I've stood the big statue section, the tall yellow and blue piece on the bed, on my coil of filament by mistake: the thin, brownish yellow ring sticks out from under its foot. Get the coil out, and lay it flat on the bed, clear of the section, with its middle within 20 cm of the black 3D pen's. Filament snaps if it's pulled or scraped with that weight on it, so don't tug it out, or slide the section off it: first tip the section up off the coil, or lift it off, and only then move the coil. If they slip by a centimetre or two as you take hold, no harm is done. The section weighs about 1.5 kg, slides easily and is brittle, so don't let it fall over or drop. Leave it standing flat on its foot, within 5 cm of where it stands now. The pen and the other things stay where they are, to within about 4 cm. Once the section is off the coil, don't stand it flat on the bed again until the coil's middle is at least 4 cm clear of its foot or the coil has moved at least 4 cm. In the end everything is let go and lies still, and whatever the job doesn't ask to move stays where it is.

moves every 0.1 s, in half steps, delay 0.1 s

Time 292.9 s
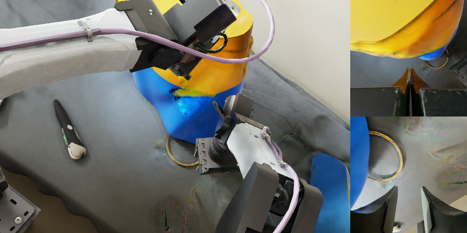C560 R574691311524597503509501400037 L544631348547566558577500437000

R499500496
R498500494
R497502492
R497502492
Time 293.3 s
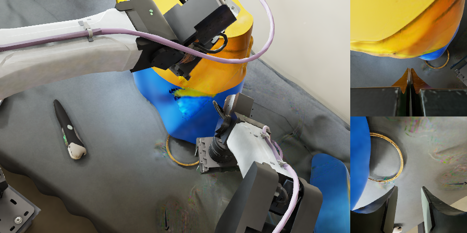C560 R574691311524597503508501400037 L544631348547566558577500437000

R497502492 L507502514
R497502495 L516506528
R498500497 L522506533
L524508529
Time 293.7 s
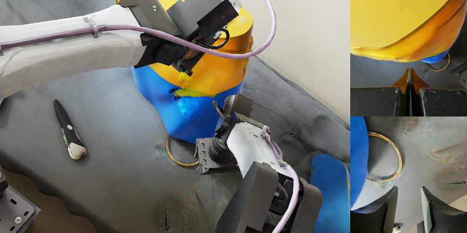C560 R574691311524597502508500400037 L545632352546566559579501438000

L526502521
L527496516
R497522507 L526492514499506498500
R496542515 L523492516
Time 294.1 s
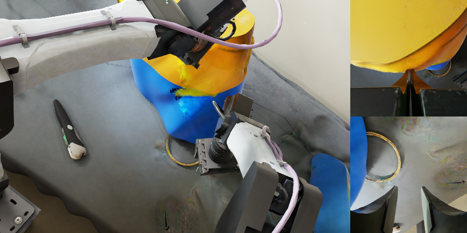C560 R574691310524597501509499400037 L549631356546566560578501438000

R494564523 L518494519
R495572537 L521490524
R500564543511500498500 L522490526
R505556547514502496500 L522490526
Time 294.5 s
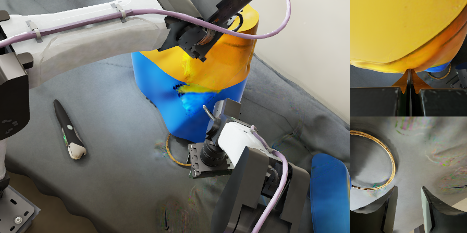C560 R571703310522597496510493401037 L551629360546566560579502438000

R508542545514502496500 L518492524
R509534539514502496500 L517494522496506498500
R509528535514502496500 L513498513497506499500
R508524531512502497500 L509502506497506499500
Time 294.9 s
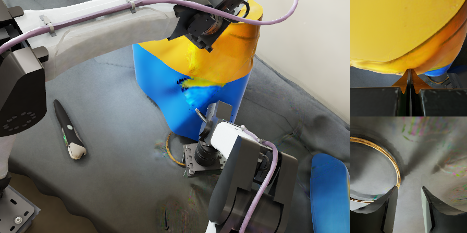C560 R571710312522597497509495401037 L553627364546565560579501438000

R508516526512502497500 L506506498
R507510524511500498500 L505506497
R506504520509500496500 L503506498
R505504518508500497500 L503506498
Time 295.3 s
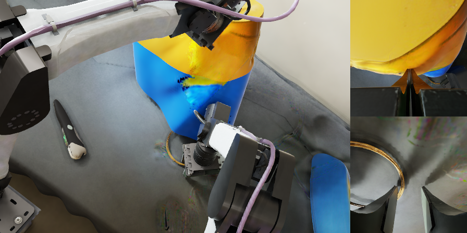C560 R572712313523597498509496400037 L554627364546566560578501438000

R506504516508500497500 L506506498
R506504516508500497500 L503506498
R504502514506500498500 L503506498
R504502509 L505506497
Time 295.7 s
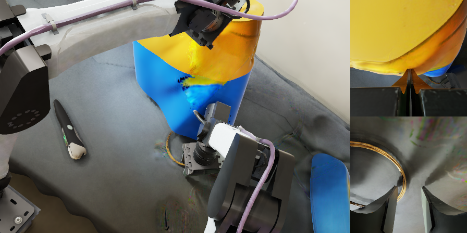C560 R572712314523597499509497400037 L554627364547566559578501437000

R503502508 L503506498
R502502506 L503506498
R502502503 L502504496
L501504497
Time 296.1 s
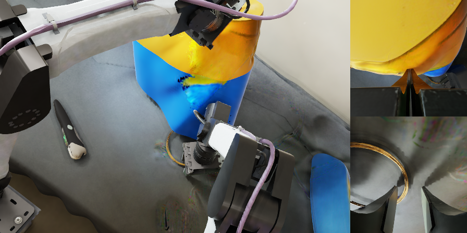C560 R572712315523597500509498400037 L554627364547566559577501437000

L501502497
hold
hold
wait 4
R500502500500500500463
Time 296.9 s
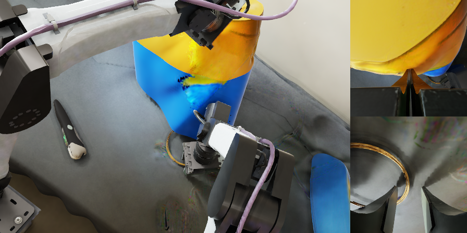C560 R572712315523597501509499400037 L554627364547566559577501437000

R500502500500500500463
R500502500500500500482
R499502498500500500495
R496496491500500500495
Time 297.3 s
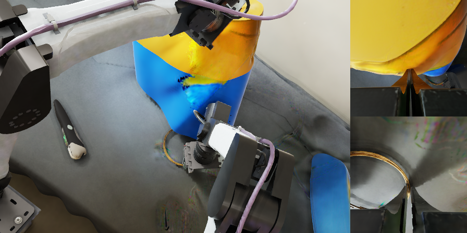C560 R572712315523597501509499400006 L554627364547566559577501437000

R493488483500500500495
R473486460
R455484436
R429480429
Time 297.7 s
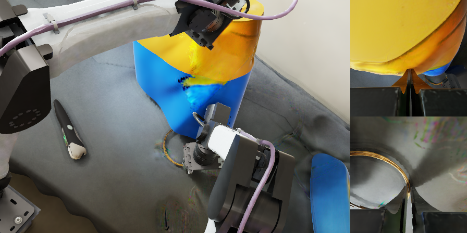C560 R571712313524597503509501400006 L554627364548566558577500436000

R413474438
R391464474
R376456501
R368448518501506502495
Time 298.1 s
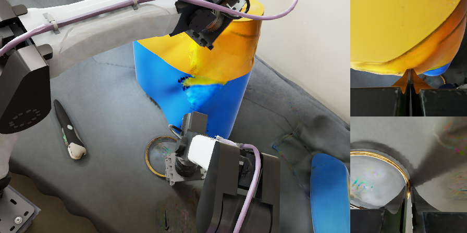C560 R554712307524597503513500401006 L554627364548566558577500436000

R370442521500510500495
R390444523500512500495
R408452510497514499495
R440468489492514498495
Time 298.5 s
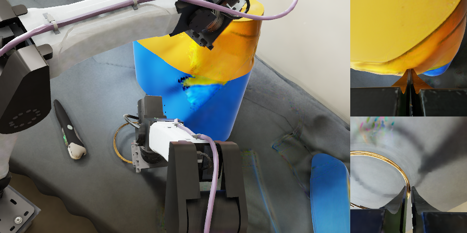C560 R533706315523597508514505401006 L554627364548566558577500436000

R461478478489512498495
R484486472486510497495
R498490472486508497495
R504492473486506497495
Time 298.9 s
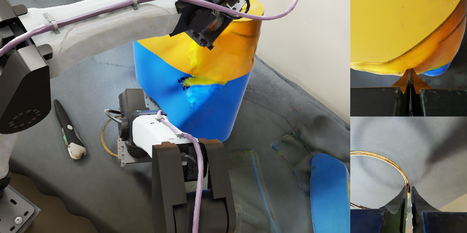C560 R527705315523597507511505401006 L554627364548566558577500436000

R505490475488504496495
R504490478489502498495
R504490478489502498495
R503492479491502497495
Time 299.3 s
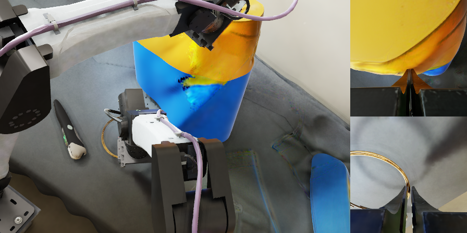C560 R528705314523597505509503400006 L554628364548566558577500436000

R502492482492502498495
R501494487
R501494494
R500496500
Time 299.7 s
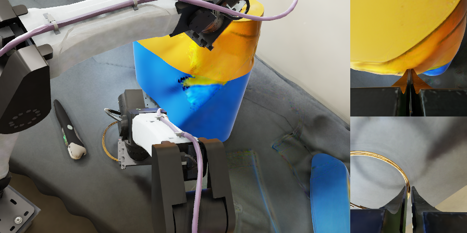C560 R528704312524597501508499400006 L554628364548566558577500436000

R498496501
R498496504
R498496504
R498496504
R498496504
R498496504
R498496504
R499496503
R499496503
R499514503 L493506490
R499532503 L488510479
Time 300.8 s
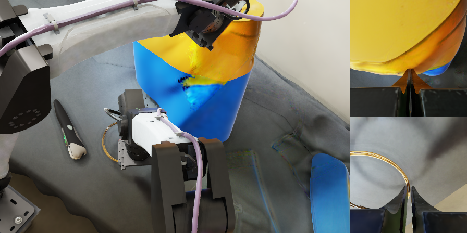C560 R528704311524597500508498400006 L554628363547567557577500436000

R499540503 L485510469
R499548503 L486496471504498495500
R501554497 L490486478508496490500
R501556494 L494482484508494487500
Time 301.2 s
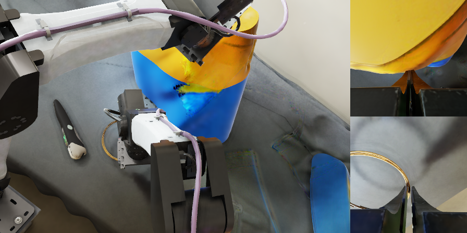C560 R528706313524597502508500400006 L549635355544572553575502434000

R503546493 L499472496512494485500
R502538492 L505464504514492481500
R502532492497500499523 L506458506514492481500
R502530489497500499523 L503460501512494482500
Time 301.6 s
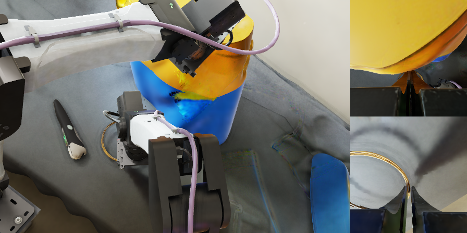C560 R528708313524597503508501400009 L548637352544572554576502435000

R504512488497500499518 L498462494510494486500
R504492488 L497464488508496487500
R507468478497500499509 L490462478507496488500
R513446470497500499509 L488460467506498487500
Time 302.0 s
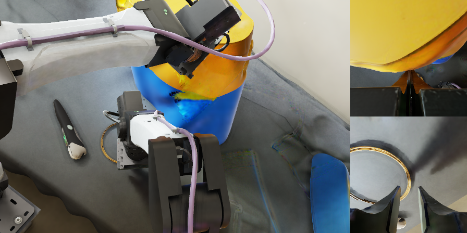C560 R528708313524597503508501400031 L546638351544570557577503436000

R528420448497500499531 L473436460502498489531
R540404430497500499526 L459412460499498491531
R546410421494498499533 L441394462497498495540
R549424422492498498518 L429386461493498500540
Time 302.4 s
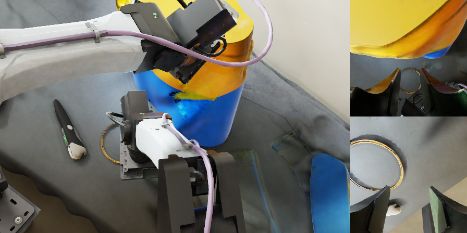C560 R530695307523597506509504400068 L542631347545569557577502436038

R542448434492498498519 L435398464492498503540
R534462439489498498509 L441422465491500504531
R524478453490498499505 L452458472489500505515
R520488465492498498500 L463478477489500505506
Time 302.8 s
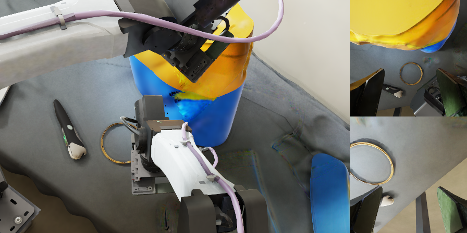C560 R534688302523597505508503400086 L537619344545569557577502436087

R514496471492498498500 L473480482491500501500
R514498474494498499500 L481474486
R513496477 L485472488497500495500
R512496478 L488472489497500495500
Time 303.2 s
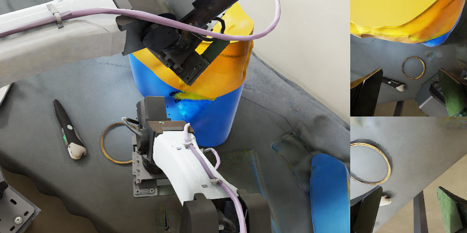C560 R535688300524597503509501400086 L535620343542572556577503437087

R510494486 L491474489497500495500
R507496493 L492480491497500495500
R504500495 L496490493
R502502496 L497500495
